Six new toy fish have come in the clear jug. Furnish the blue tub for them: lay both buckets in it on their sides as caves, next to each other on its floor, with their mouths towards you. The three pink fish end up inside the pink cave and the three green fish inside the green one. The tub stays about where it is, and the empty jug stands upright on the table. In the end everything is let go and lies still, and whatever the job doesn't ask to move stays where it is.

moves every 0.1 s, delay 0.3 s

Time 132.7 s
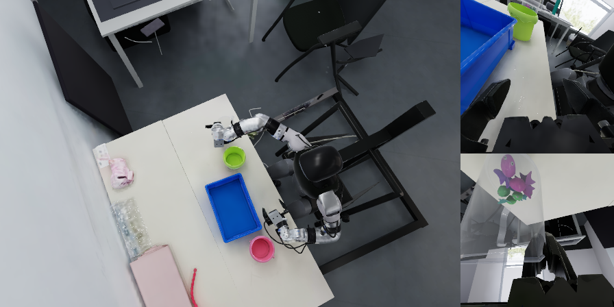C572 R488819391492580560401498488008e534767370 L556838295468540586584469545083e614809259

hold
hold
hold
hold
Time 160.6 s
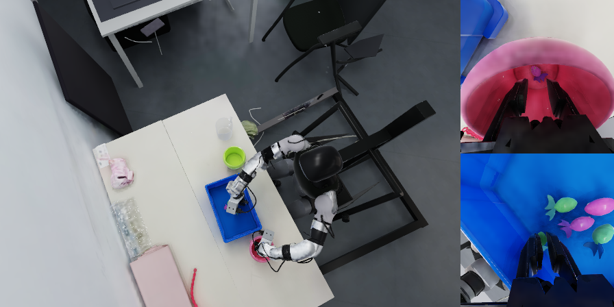C572 R522851293528590467412538528016e536790333 L543850241501600500592499461029e583782244

R503453495497498498500 L498460506
R504458494497499498500 L499467506
R505465495497499498500 L499474506
R505478493497499498500 L499485506
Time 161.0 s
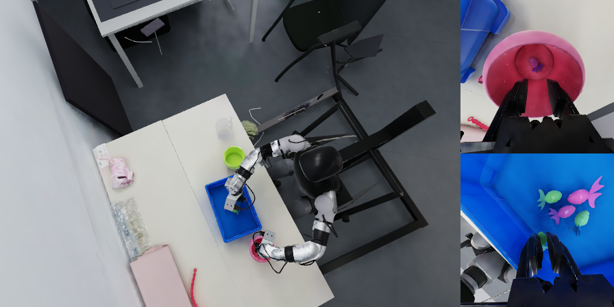C572 R519844297526592470412535531016e534787337 L543841240501600498592498461029e584778243

R503487494497499498500 L499492505
R503493494497499498500 L499497504
R502495494497499499500 L498498503
R502495495 L498498503
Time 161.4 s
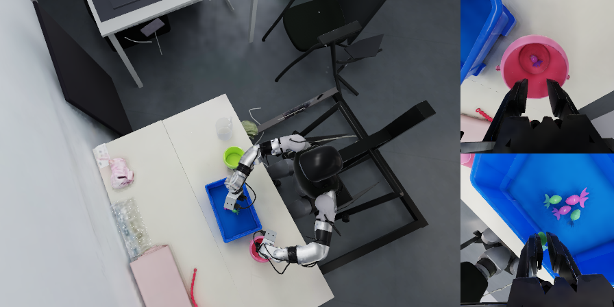C572 R519835297526592470412536531016e532782339 L543833240502600498592498461029e586774242

R502495495 L498498503
R502495495 L498499503
R501497497
R500498499
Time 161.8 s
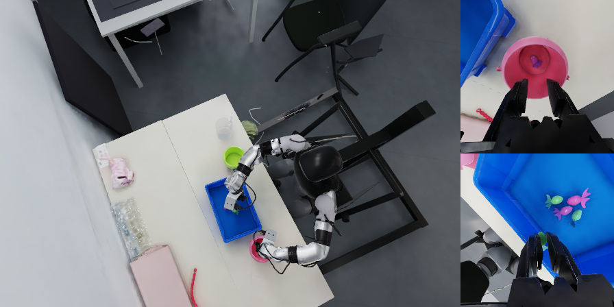C572 R520834297527591469412537530016e532782338 L543832241502600499592498461029e586774242

hold
hold
hold
R489496516502500504500 L486498512507497506500
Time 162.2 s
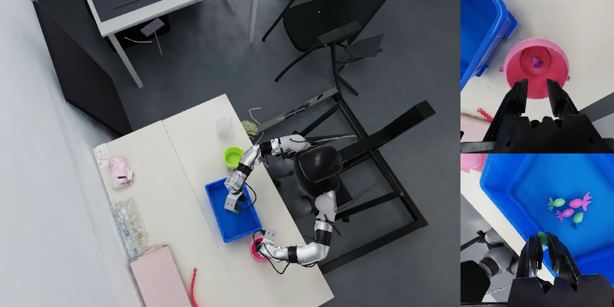C572 R520833296528591468412537529016e531782339 L543832241501600500592499461029e586774242

R479492533504500508500 L471495525513494513500
R472489555507499513500 L457491536519490519500
R473488565510498514500 L452489539522487521500
R480489572512497513500 L449485540524486522500
R487491572513496511500 L448482538525484522500
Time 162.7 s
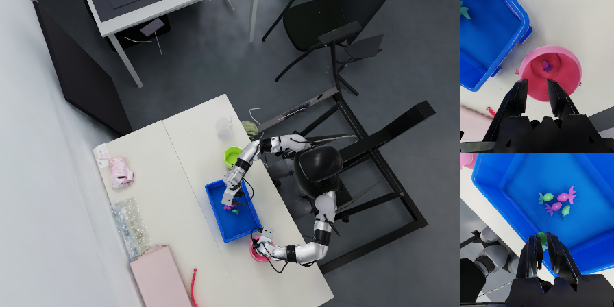C572 R515831303522592469410532531016e530779345 L537831247492599509593511465029e585775243

R495494563512495509500 L450478533525482521500
R500499555512495507500 L451476529525481521500
R506510552512495505500 L454473523524480519500
R508519556512496504500 L455472520524479518500
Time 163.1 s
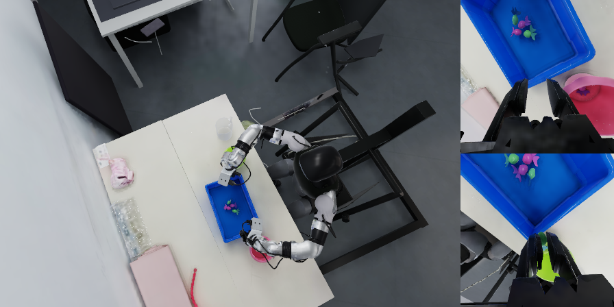C572 R507826328508598481407514533016e531773362 L519827261464588532590541487029e581778245

R509521546510496503500 L458472514524477516500
R507517535508497503500 L460474510524476515500
R503510518505498502500 L464477505524475512500
R500505510503499501500 L466479501524474510500
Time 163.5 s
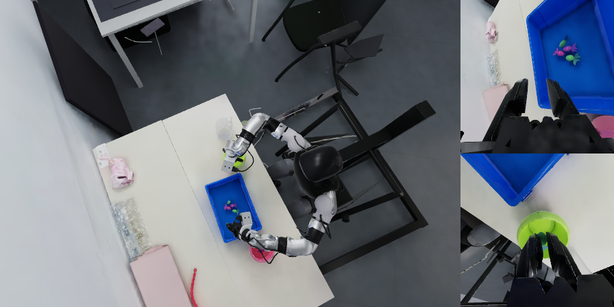C572 R509829347504600494405505530016e536771373 L503819270438566542578559522029e577782247

R498502504 L471484496523472507500
R498502504 L474489494522472505500
R498502504 L480497491521471502500e492518517
R498502503 L484503491521471499500e491518519
